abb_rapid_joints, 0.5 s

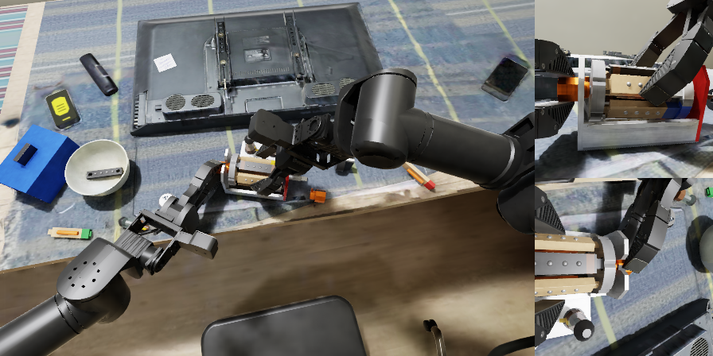R joints -72 -40 70 -110 -68 66 11, 467 2 57, 18 51 -84, 95 -32 1, 77. L joints -41 69 -74 -125 -25 21 4, 489 100 59, 79 -57 -23, -23 7 -97, 29. Camera 184 30 691, 38 -7 -92, -17 -98 0
T_ROB_R: MoveAbsJ [-72.2,-40.2,70.2,-109.5,-68.1,65.5,11.5], vmax, fine, tool0;
T_ROB_R: g_MoveTo 76.7;
T_ROB_L: MoveAbsJ [-41.0,69.3,-74.3,-125.3,-24.6,21.2,4.5], vmax, fine, tool0;
T_ROB_L: g_MoveTo 28.8;

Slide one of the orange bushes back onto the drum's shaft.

T_ROB_R: MoveAbsJ [-78.0,-39.5,65.1,-109.9,-76.0,73.1,10.4], vmax, fine, tool0;
T_ROB_R: g_MoveTo 77.6;
T_ROB_L: MoveAbsJ [-52.8,66.1,-68.9,-126.8,-8.1,25.6,-30.4], vmax, fine, tool0;
T_ROB_L: g_MoveTo 0.0;
